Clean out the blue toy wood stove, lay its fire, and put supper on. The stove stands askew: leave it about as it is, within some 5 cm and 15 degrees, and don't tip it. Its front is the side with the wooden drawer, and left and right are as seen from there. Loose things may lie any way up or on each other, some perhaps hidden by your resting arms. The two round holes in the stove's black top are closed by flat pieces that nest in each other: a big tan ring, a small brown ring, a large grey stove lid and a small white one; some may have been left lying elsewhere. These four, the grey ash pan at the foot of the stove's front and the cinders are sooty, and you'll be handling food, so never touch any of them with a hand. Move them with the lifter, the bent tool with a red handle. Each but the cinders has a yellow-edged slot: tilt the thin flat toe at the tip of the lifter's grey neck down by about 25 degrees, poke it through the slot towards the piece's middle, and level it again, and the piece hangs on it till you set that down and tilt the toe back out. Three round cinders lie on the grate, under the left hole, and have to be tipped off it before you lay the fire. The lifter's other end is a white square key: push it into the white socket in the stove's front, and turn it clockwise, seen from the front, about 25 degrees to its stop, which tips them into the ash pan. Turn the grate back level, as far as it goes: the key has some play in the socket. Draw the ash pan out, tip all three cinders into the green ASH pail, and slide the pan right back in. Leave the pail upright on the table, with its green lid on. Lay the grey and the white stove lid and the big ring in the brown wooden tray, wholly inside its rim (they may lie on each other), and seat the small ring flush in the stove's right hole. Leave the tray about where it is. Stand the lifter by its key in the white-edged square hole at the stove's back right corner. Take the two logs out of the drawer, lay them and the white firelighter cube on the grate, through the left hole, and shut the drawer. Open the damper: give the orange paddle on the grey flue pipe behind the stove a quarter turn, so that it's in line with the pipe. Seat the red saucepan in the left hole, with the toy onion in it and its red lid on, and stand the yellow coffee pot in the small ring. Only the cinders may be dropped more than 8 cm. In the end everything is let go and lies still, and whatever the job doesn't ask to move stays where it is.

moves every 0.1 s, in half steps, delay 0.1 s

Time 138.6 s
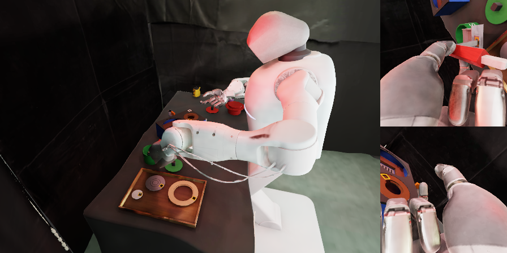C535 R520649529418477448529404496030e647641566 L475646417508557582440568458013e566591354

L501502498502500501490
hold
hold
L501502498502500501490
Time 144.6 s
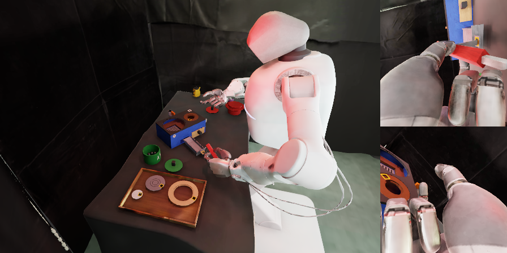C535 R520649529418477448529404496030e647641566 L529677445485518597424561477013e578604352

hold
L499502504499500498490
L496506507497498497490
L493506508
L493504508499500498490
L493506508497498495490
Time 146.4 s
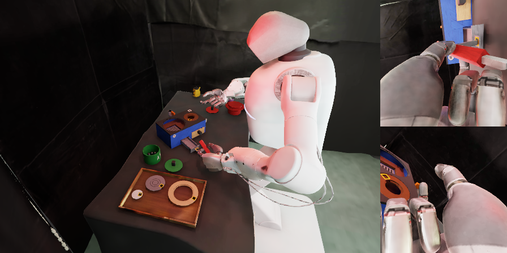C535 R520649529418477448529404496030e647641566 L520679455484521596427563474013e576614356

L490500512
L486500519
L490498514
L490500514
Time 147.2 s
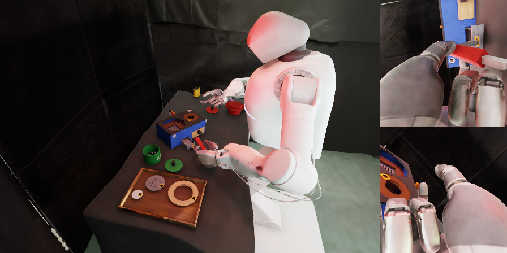C535 R520649529418477448529404496030e647641566 L516679461484521597427564474013e575620360

L483500522
L484500518
L490500512
L492500512
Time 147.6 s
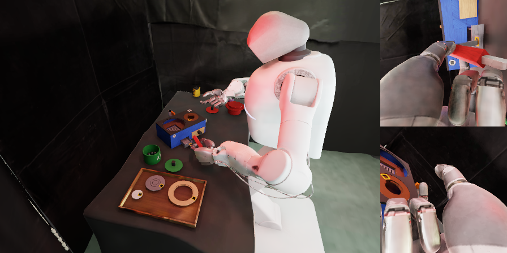C535 R520649529418477448529404496030e647641566 L512679465484521596427563474013e573623362

L491500516
L493500510
L493500508
L492500512498500499490
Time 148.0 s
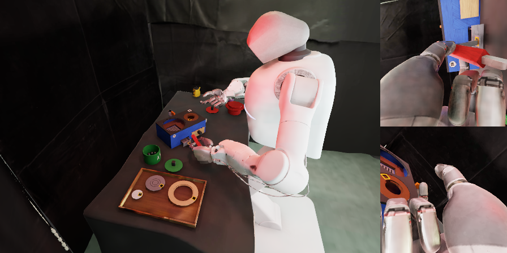C535 R520649529418477448529404496030e647641566 L511679467484521596427563474013e572625364

L492500512
L493500510e504512507
L493500510e504512507
L495500509
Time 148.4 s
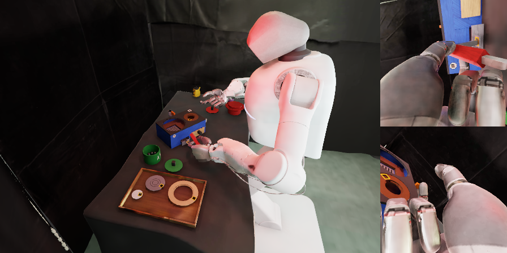C535 R520649529418477448529404496030e647641566 L509679469484522596427563474013e572627366

L495500509
L498500506
L497500503
L496500505
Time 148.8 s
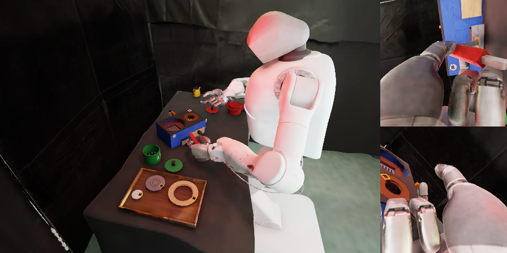C535 R520649529418477448529404496030e647641566 L508679471484522596427563474013e571628367

L496500507498502501490
L496500507
L496500507
L496502505
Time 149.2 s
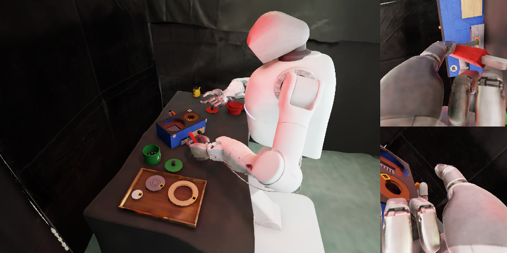C535 R520649529418477448529404496030e647641566 L507679472484523596427563473013e570628368

L497500503
L496500505
L496500505
L498500506
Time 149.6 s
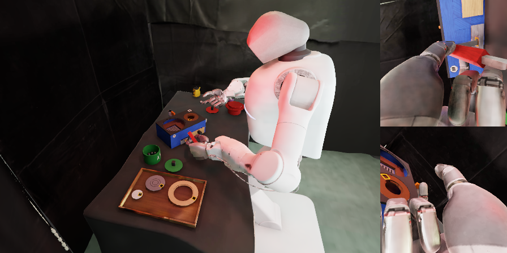C535 R520649529418477448529404496030e647641566 L506679473484522596427563473013e570629368

L498500506
L496500505
L497500503
hold
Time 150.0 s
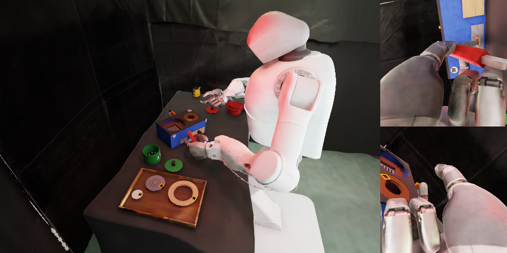C535 R520649529418477448529404496030e647641566 L505679474484523596427563473013e569629369

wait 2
L499498502495500496490
L496494505490500491490
L496494505490500491490
L494492505490500493490
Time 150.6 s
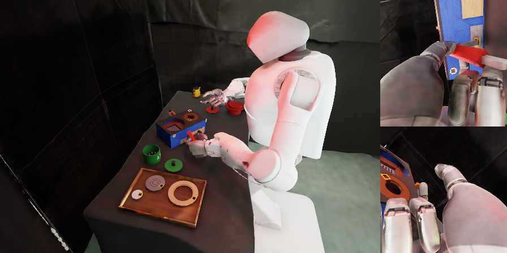C535 R520649529418477448529404496030e647641566 L505678475485528595430565470013e568628369

L497492503490500493490
L495492503490500493490
L494494505490500493490
L496492505490500493490
